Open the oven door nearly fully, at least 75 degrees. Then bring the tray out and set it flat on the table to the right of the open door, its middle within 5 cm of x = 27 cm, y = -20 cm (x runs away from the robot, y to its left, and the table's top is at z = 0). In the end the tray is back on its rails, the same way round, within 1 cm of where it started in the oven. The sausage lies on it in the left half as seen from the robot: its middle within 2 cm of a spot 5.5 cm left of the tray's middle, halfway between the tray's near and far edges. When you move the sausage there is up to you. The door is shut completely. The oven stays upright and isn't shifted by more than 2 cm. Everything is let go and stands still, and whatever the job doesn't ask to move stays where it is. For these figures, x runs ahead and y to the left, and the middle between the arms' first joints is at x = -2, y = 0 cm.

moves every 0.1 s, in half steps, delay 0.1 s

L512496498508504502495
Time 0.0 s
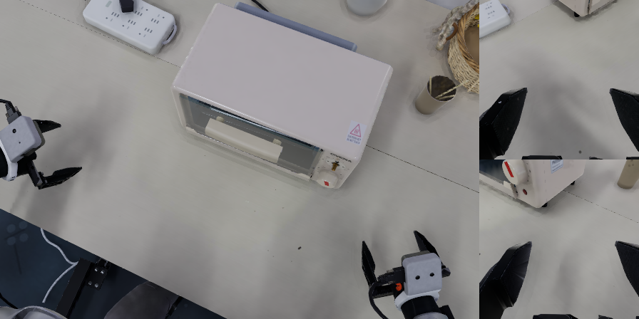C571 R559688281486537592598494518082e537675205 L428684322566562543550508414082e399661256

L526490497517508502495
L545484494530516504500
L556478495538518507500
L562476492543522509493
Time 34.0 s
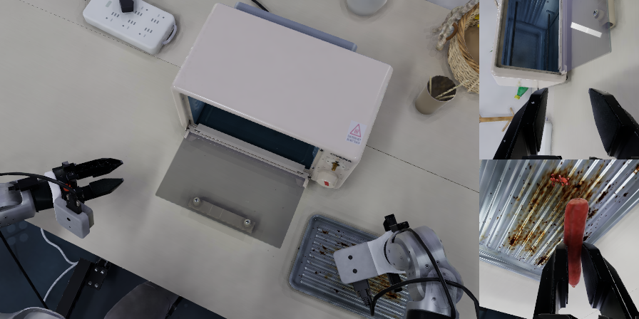C571 R555696274496600507474492596013e548648227 L452681309585533541485590458040e397660252

R415506498498488501500
R440504498500492500500
R452508499500494500500
R460514497499494498500e500494504
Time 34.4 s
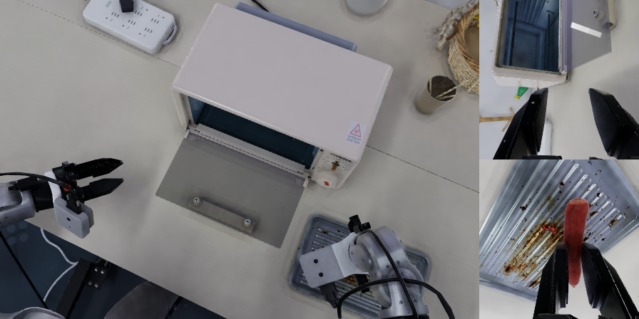C571 R542697274495600507468492594013e548649226 L452681309585533541485590458040e397660252

R470522498e498494505
R482528496
R492526498
R497520499
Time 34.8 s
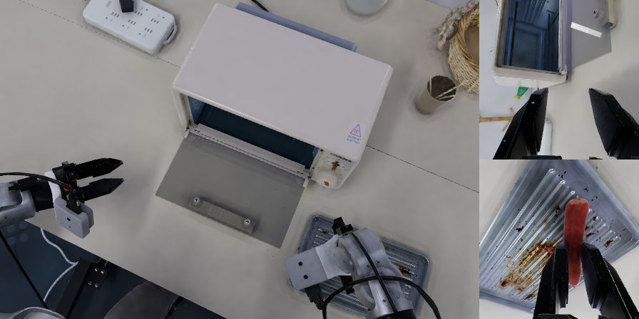C571 R537700274495600506466493594013e548648226 L452681309585533541485590458040e397660252

R502512499500500500523
R504508498500500500523
R504504500500500500516
R502504499
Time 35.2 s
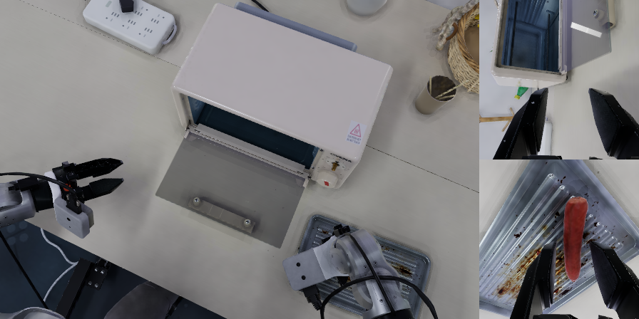C571 R537702274494600506466492594033e548649227 L452681309585533541485590458040e397660252

R502504499
hold
hold
R503484496
R504464495501502502500
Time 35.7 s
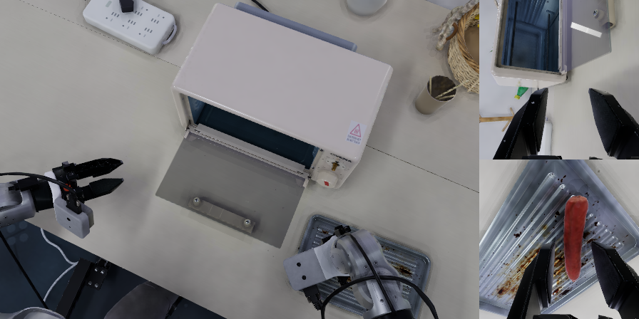C571 R537702274494600506466492594035e548649226 L452681309585533541485590458040e397660252

R503456489509504509500
R500460487517508518500
R499476480523510526495
R497484481527510533495
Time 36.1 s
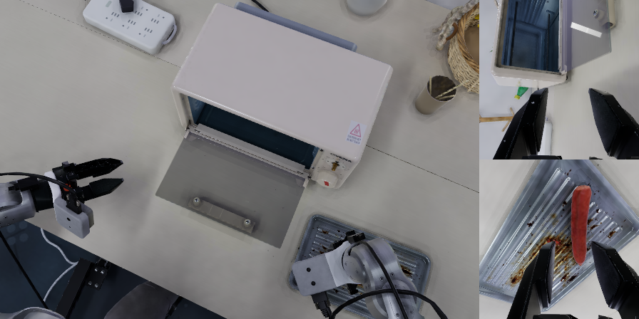C571 R539696271490599511471486595034e549646221 L452681309585533541485590458040e397660252

R499488480530512534495
R498488483532512535500
R498488483532512535500
R496486484533512537500
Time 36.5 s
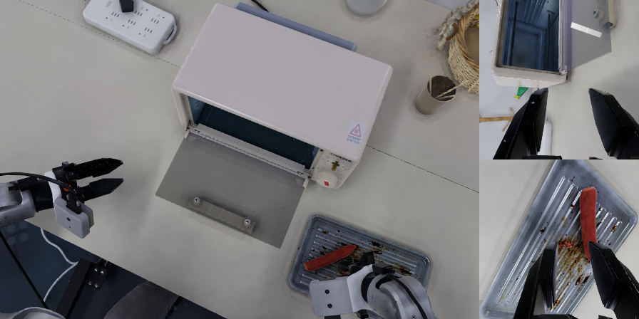C571 R540696266473592528484467593029e550644210 L452681309585533541485590458040e397660252

R501486481532514535500
R504488478531514536500
R503494471531514536495
R504500466530514534495
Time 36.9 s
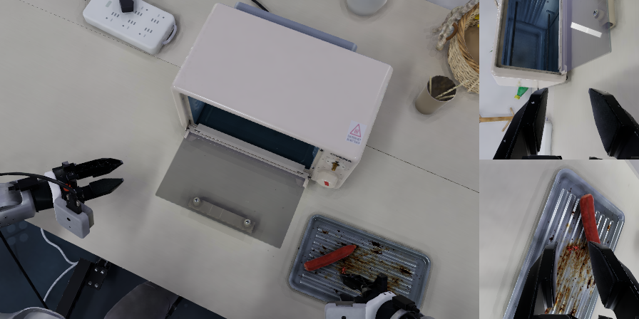C571 R540695262458578546500450586029e548642202 L452681309585533541485590458040e397660252

R504500473521510523494
R505502475517508518500
R504506473513508516500
R505510468511510517500
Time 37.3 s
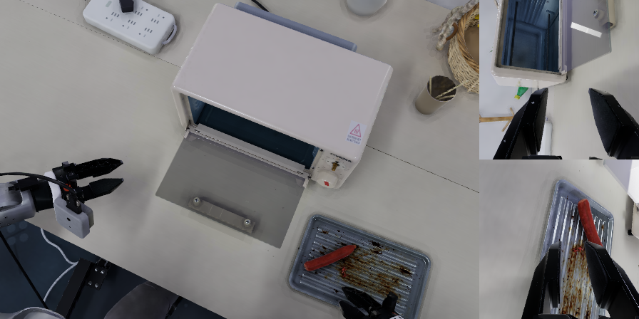C571 R540695258450564558514439578022e548643200 L452681309585533541485590458040e397660252

R502508474509506513500
R503506480507504510500
R504508482505504509500
R505508479505506509500
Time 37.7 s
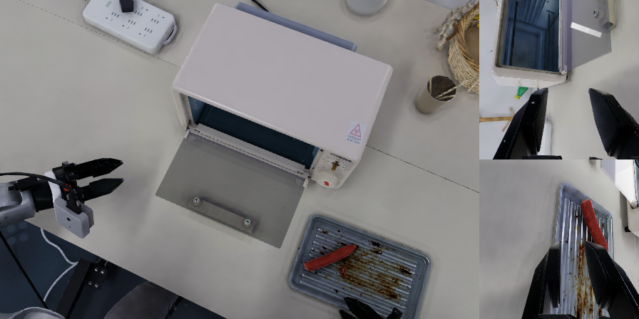C571 R540696255448556564521436573022e547644198 L452681309585533541485590458040e397660252

R504508478506506511500
R504508478506506511500
R503506485503504505500
R502504487
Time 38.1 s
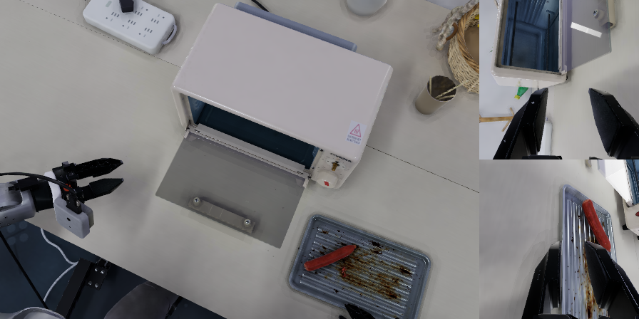C571 R540697252447550568528434570022e547646198 L452681309585533541485590458040e397660252

R502504492
R502504492
R502504492
R501504493
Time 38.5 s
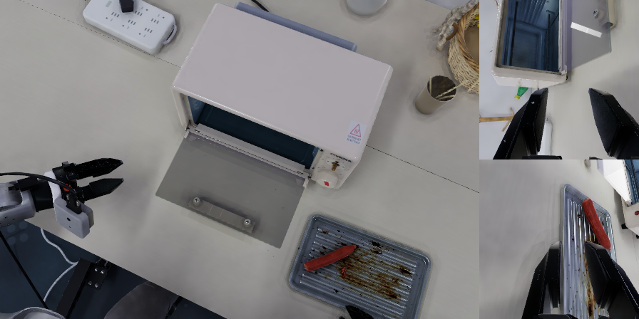C571 R540697252447549569528433569022e547647198 L452681309585533541485590458040e397660252

R501504493
R502504492
R502504492
R502504492
R501504493
R501504493
R502504492
R506514494
R512526496496500500500
R514532497
R517532493
R514526497493500499500
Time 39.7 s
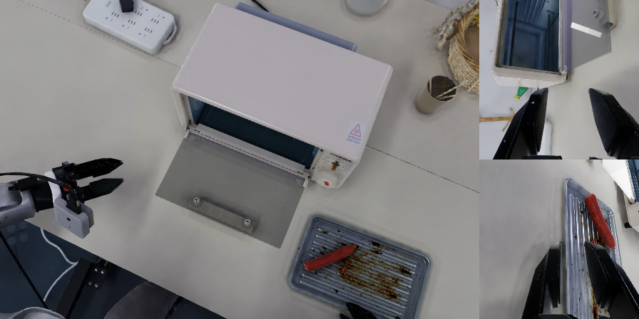C571 R541700253446549569528433569022e547651200 L452681309585533541485590458040e397660252

R514520504
R514514509
R515514510494502501500
R512518501493504499490
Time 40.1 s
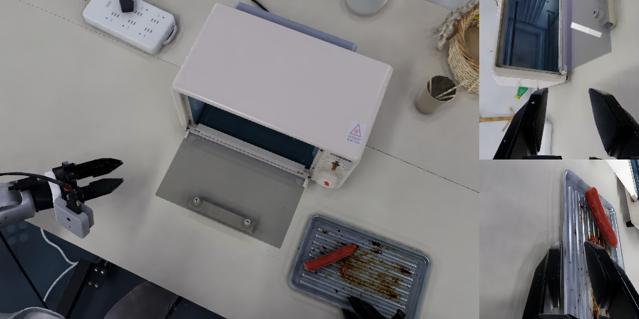C571 R543702256445548568527433569022e547654203 L452681309585533541485590458040e397660252

R509522491493504499490
R506522481493504499483
R504520482494502497488
R505516484494502497493
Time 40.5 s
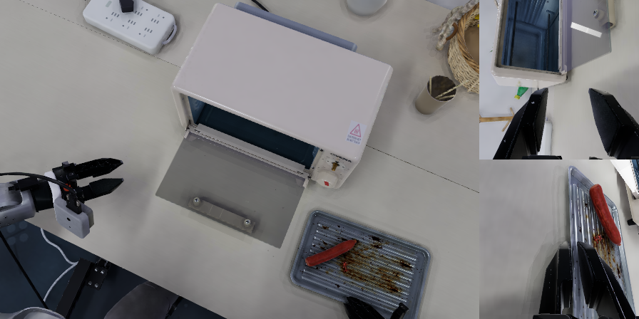C571 R543703257445548568528433569008e547656205 L452681309585533541485590458040e397660252

R503516485492502498494
R504502486502502495494
R504488486513502491494
R503472485522500486494
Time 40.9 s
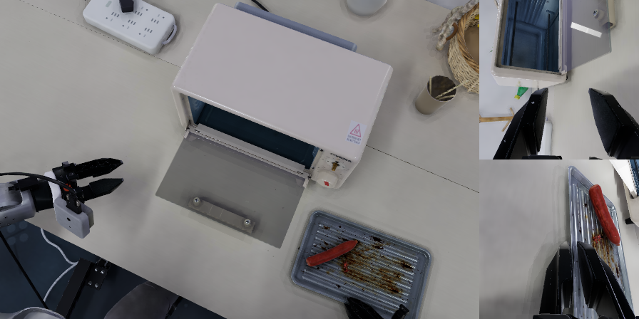C571 R543703256447547570528431567008e547656203 L452681309585533541485590458040e397660252

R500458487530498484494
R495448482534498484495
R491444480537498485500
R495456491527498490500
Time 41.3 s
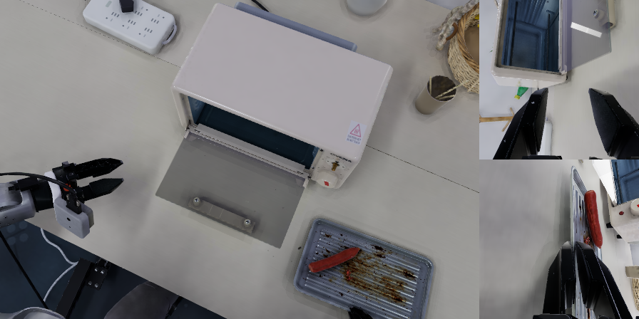C571 R543697253450540577522420555005e546652197 L452681309585533541485590458040e397660252

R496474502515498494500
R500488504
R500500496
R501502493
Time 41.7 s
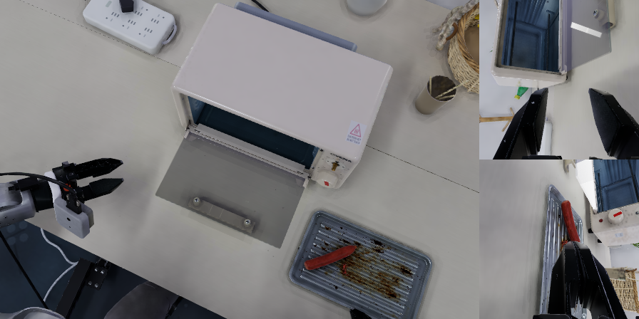C571 R543693253451533580518414547000e545649195 L452681309585533541485590458040e397660252

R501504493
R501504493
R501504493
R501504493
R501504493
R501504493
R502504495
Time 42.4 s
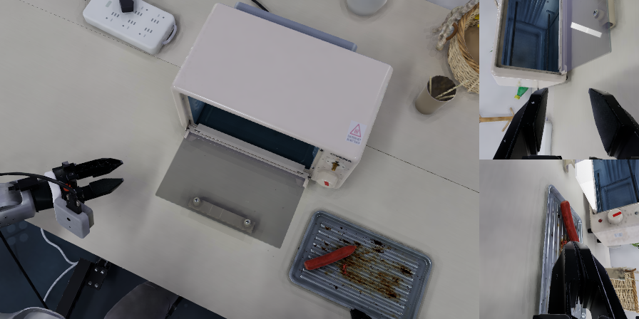C571 R543692253451533581518414547000e545649195 L452681309585533541485590458040e397660252

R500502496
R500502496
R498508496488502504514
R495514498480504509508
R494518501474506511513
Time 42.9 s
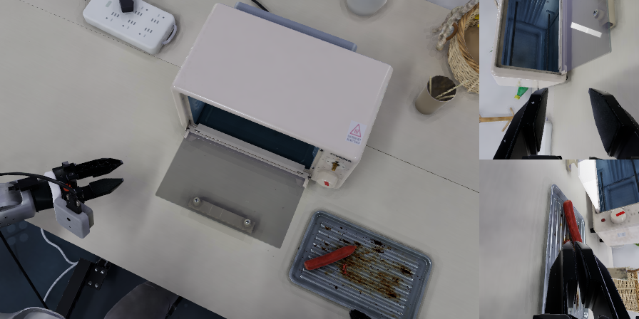C571 R543693253451536579519415550006e546649195 L452681309585533541485590458040e397660252

R491518500474506514506
R493518499473508512505
R495514498479506511500
R495516498477506512507
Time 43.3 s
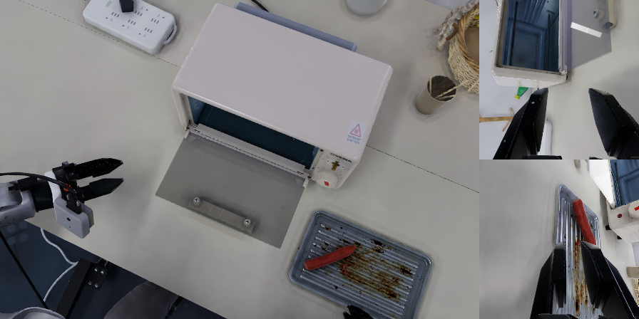C571 R541696253451544575525425561015e546648196 L452681309585533541485590458040e397660252

R493518499475506513506
R496514497481506510500
R498508496489504506500
R500504496
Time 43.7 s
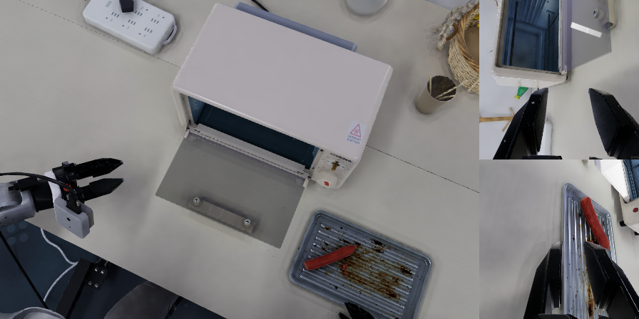C571 R540698253450549571530433568021e546647196 L452681309585533541485590458040e397660252

hold
hold
hold
hold
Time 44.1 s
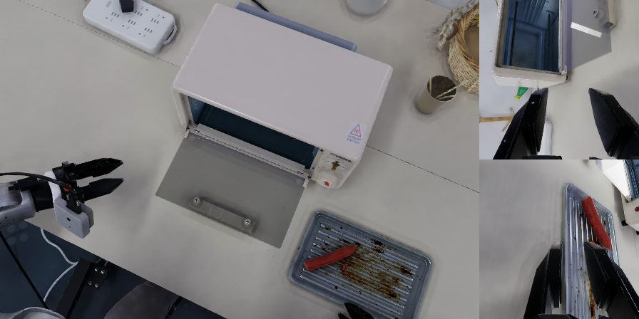C571 R540698253450550571531434568021e546647196 L452681309585533541485590458040e397660252

hold
hold
R505518502
R510530506
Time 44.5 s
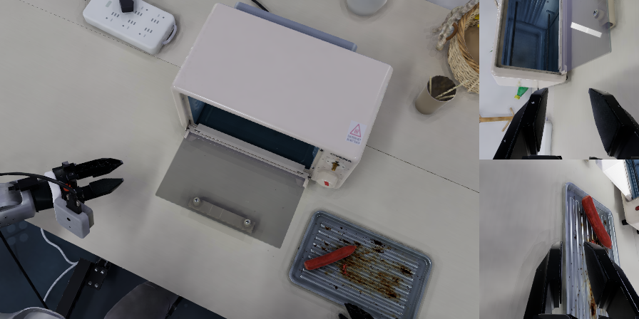C571 R540698253450550571531434569021e546648197 L452681309585533541485590458040e397660252

R514534506
R514526504
R512518509
R511514512
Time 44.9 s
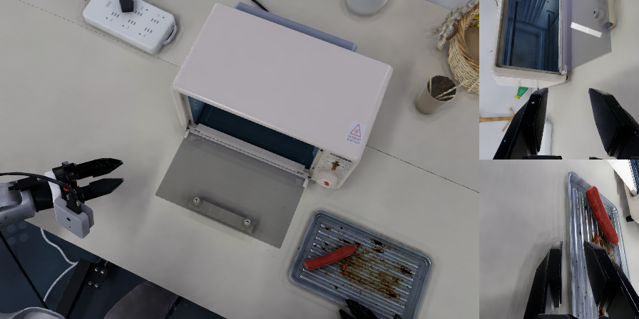C571 R542702255449548571532434568021e546653199 L452681309585533541485590458040e397660252

R511514512
R512512509495502498500
R509512504495502498500
R506514499495502498491
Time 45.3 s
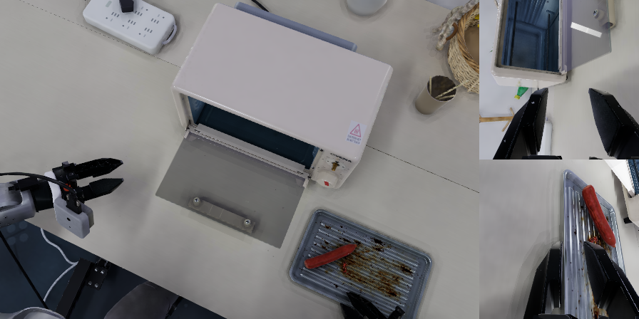C571 R542702258448548571531433568021e547655201 L452681309585533541485590458040e397660252

R504518495495502498491
R503518494496502497483
R502520492496502497488
R502516492496500497494
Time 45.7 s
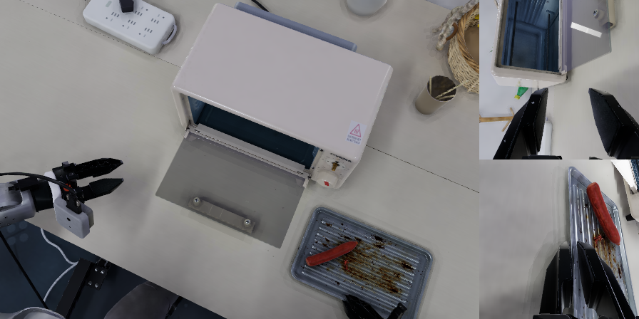C571 R543703258449548571532434568008e547655201 L452681309585533541485590458040e397660252

R502516492495500496494
R502516492494500497494
R501514493494500497494
R501514493494500497494
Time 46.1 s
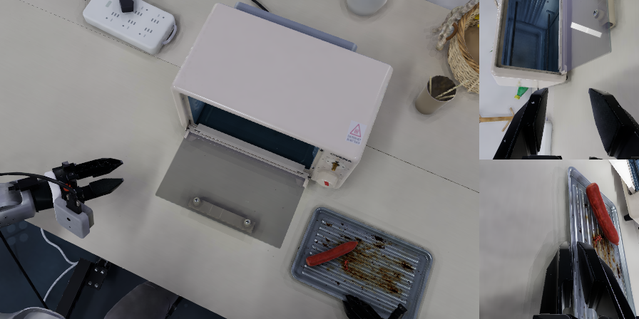C571 R543703258449547572532433567007e546656201 L452681309585533541485590458040e397660252

R501514493494500497494
R501514493495500498494
R501514493495500498494
R501514493495500498494
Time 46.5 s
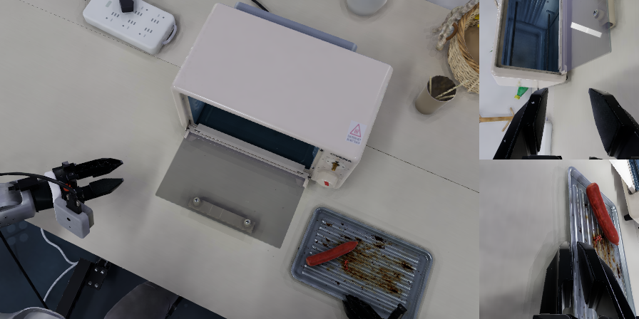C571 R543703258449547572532433567007e546655201 L452681309585533541485590458040e397660252

R503514494494500497494
R502514492494500497494
R501514493494500497494
R501514493494500497494
R501514493495500498494
R502514492495498498494
R502514492495498498494
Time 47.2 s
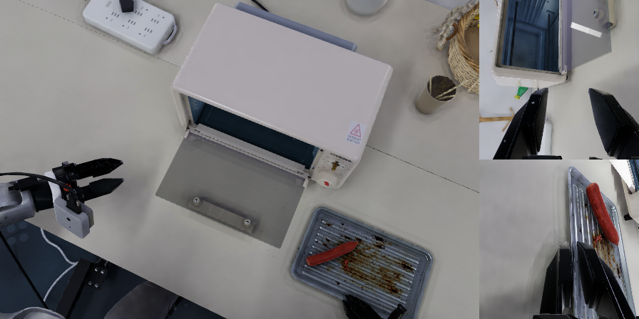C571 R543703258450547572532433566007e546655201 L452681309585533541485590458040e397660252

R502514492494500497494
R502514492494500497494
R502514495494500497494
R502514495494500497494
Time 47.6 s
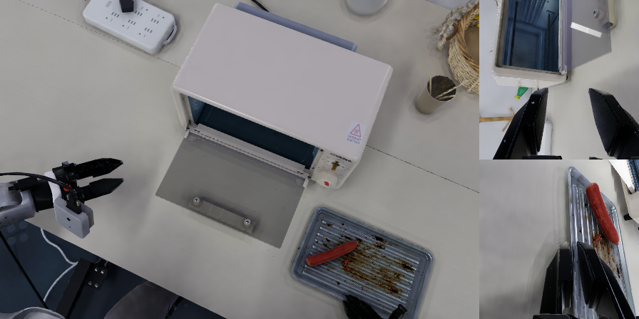C571 R543703258449547572532433566007e546656201 L452681309585533541485590458040e397660252

R502514495494500497494
R501500493503498494494
R501486493512498489494
R500470491523500483494
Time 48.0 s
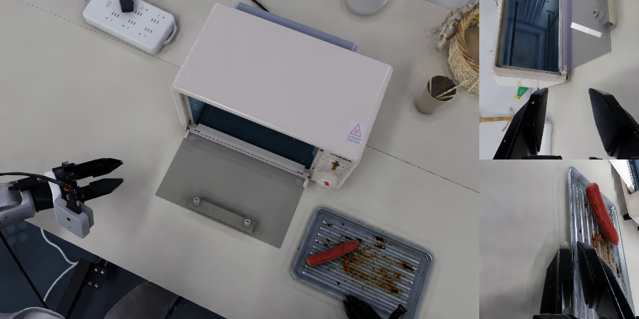C571 R543703257450547573532431566007e546655200 L452681309585533541485590458040e397660252

R497456495530498484494
R492446493536498483495
R490440490538496482500
R491454496529496487500
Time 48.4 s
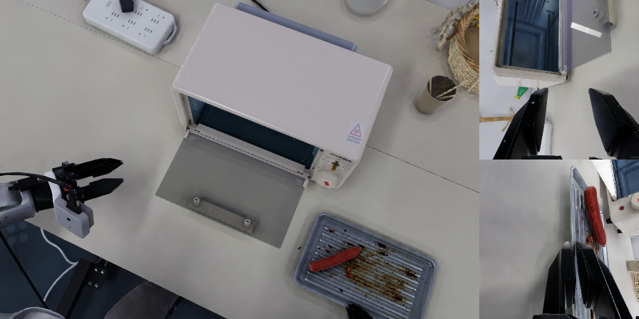C571 R543698254455541579525421555005e545651195 L452681309585533541485590458040e397660252

R495470507519496492500
R499486510511498499497
R498492505
R500494504
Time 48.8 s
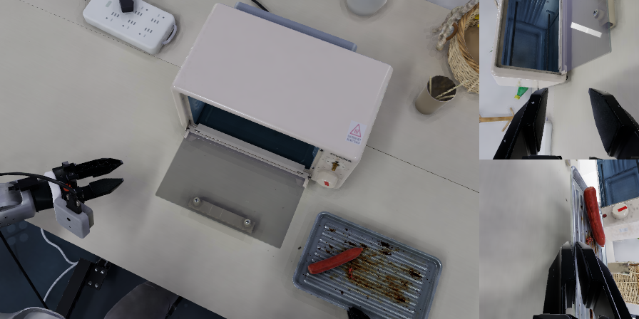C571 R542694253455536582521415548004e545647193 L452681309585533541485590458040e397660252

R500494504
R502494504
R502494504
R502494504
R502494504
R502494504
R502494504
R502494504
R502494504
R484482513
R467470522
R446462538506498499497
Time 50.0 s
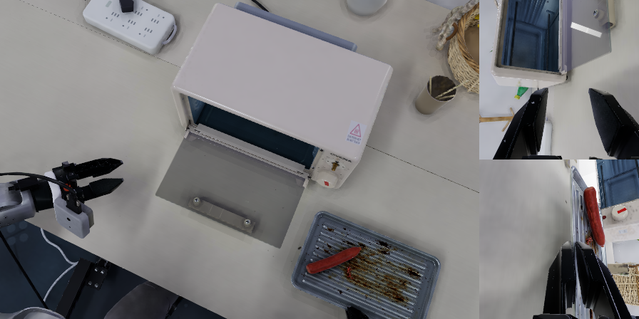C571 R541693254455536582521415549004e545646193 L452681309585533541485590458040e397660252

R435464553507498501497
R441470550507498501497
R440474548
R435478548
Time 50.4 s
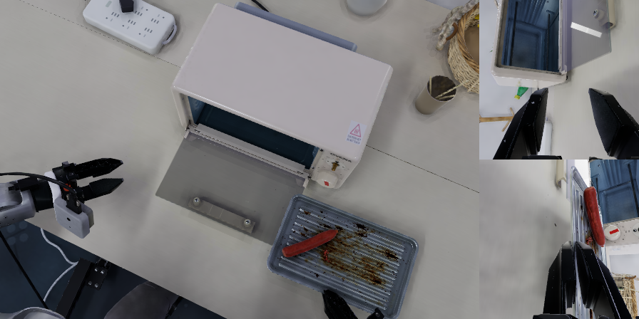C571 R531689261454535582520414548004e545642193 L452681309585533541485590458040e397660252

R436480546504498500497
R431482541
R427484537
R425484534503498501497
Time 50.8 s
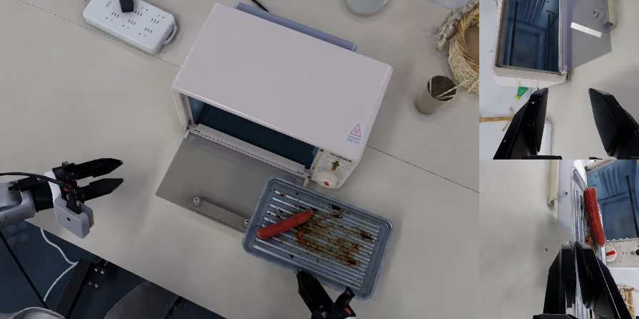C571 R520686268454535582519414547004e545645194 L452681309585533541485590458040e397660252

R424484532
R423486530
R424486527504496498497
R425486529
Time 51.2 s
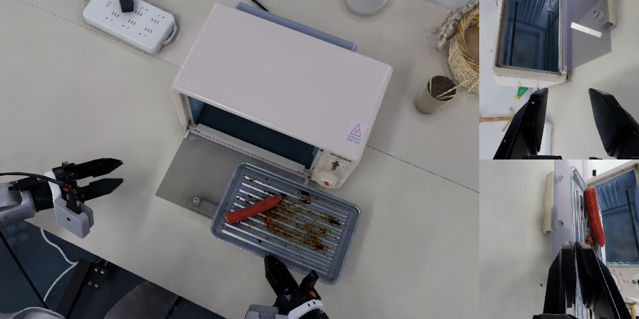C571 R507684274454534582521415548004e545655197 L452681309585533541485590458040e397660252

R423486530501496497497
R427484528e470582555
R437486527499500498497e465574557
R449484527
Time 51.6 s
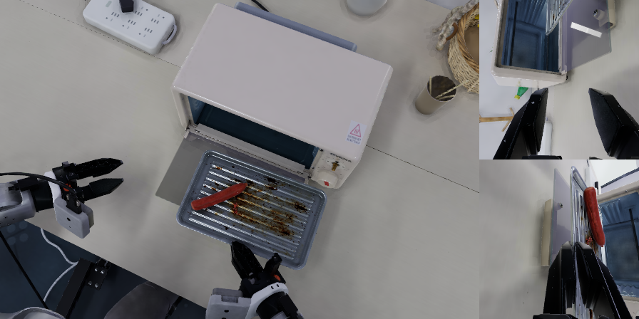C571 R495683279452536580520416550004e542668205 L452681309585533541485590458040e397660252

R458482527
R469486519505502497497
R479486520506502499497
R488486525506502499497
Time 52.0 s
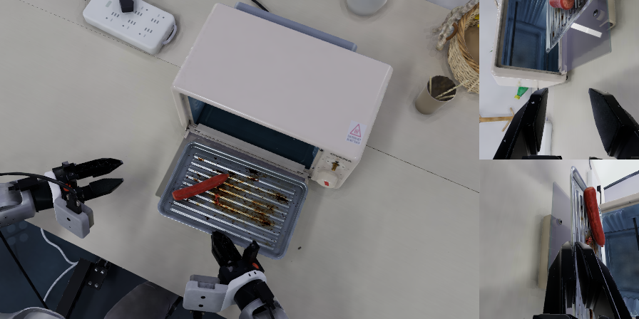C571 R488683283453538580520417552004e537676214 L452681309585533541485590458040e397660252

R491484525507502501497
R492484523507502501497e481514519
R491484521509502500497
R494480519511502499497
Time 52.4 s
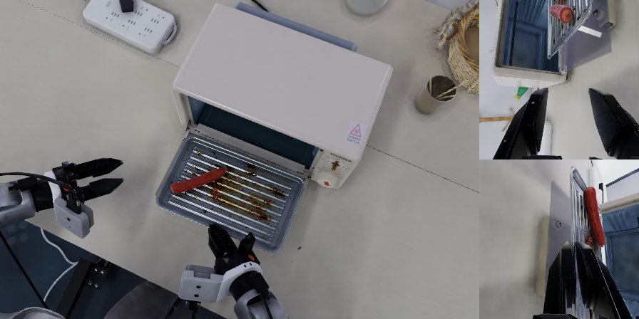C571 R487684286454539580522418553004e535677217 L452681309585533541485590458040e397660252

R496480518511500499497
R497480520509500500497
R496478518509500500497
R492478511509500500497
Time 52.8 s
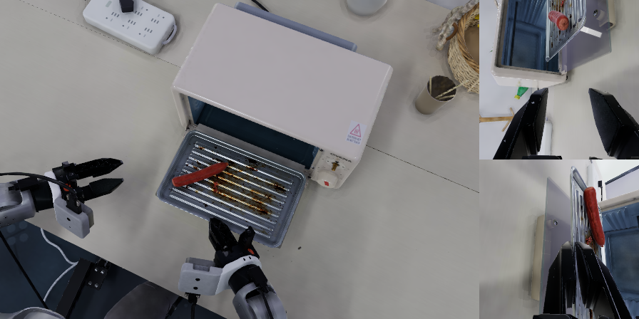C571 R487684288455539580521417552004e534678219 L452681309585533541485590458040e397660252

R494480506509500500497
R494480506510500501497
R494478506512498501497
R493478504512498501497
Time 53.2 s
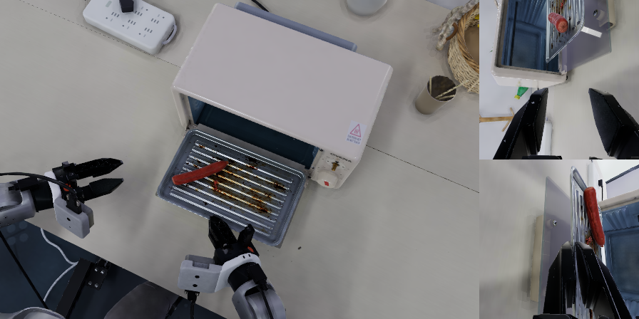C571 R487684289456540580521418553004e534678220 L452681309585533541485590458040e397660252

R493478504510498501497
R494478506510500501497
R494478506510500501497
R494480506510500501497
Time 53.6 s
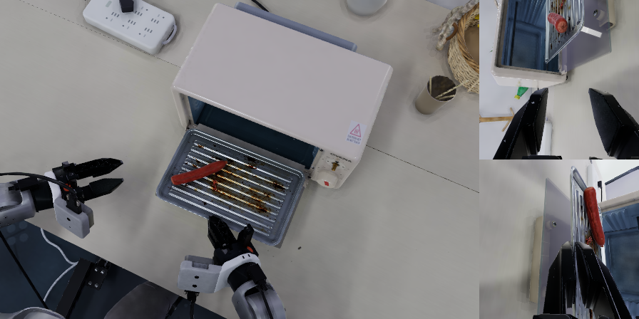C571 R487684289455539580521418552004e534678220 L452681309585533541485590458040e397660252

R494480506509498500497
R493480504509498500497
R493480504510498501497
R493478504510498501497
R497470515514496501497
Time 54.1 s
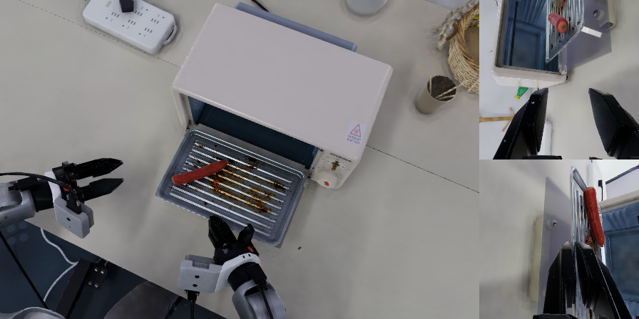C571 R487684289455540580521418553004e534678220 L452681309585533541485590458040e397660252

R503464528517496502497
R511466546516496500497
R517472557512498501497
R524480569510498501497
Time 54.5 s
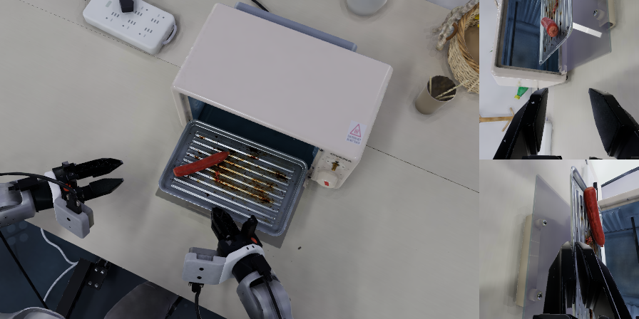C571 R489682293454537581520416550004e534677222 L452681309585533541485590458040e397660252

R526482574508498502497
R529484580508498502497
R530484581508500502497
R521484561508498502497
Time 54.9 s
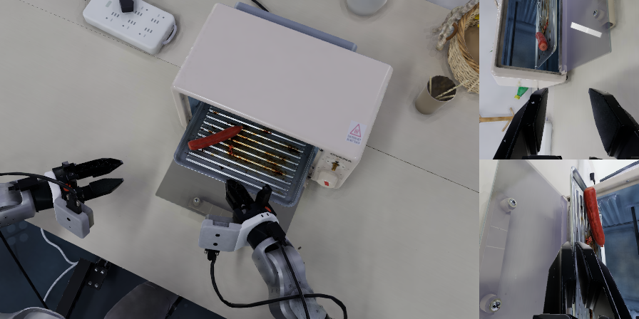C571 R495683305454538581520416550004e535674229 L452681309585533541485590458040e397660252

R521484561507498501497
R522482563507498501497
R519480560510500501497
R514482551508498502497
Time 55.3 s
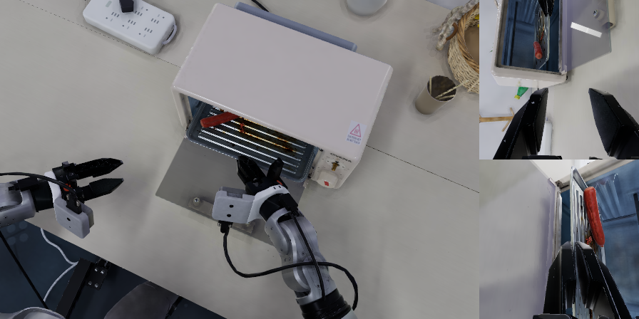C571 R499684315454538580520416551004e534671235 L452681309585533541485590458040e397660252

R511482546507498501497
R508482541507498501497
R505484534507498501497
R502484529507498501497
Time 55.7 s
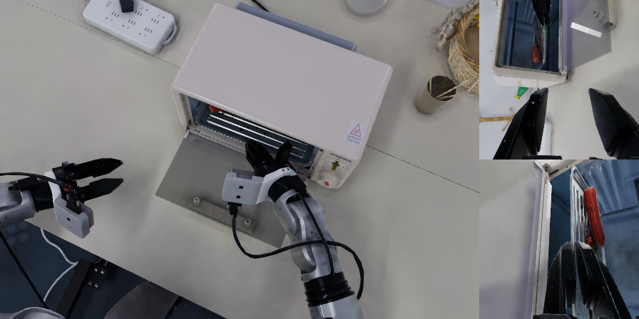C571 R503685322455538581521416551004e532668240 L452681309585533541485590458040e397660252

R498484526506496499497
R494484523507496501497
R491484516506496499497
R491484516504496500497
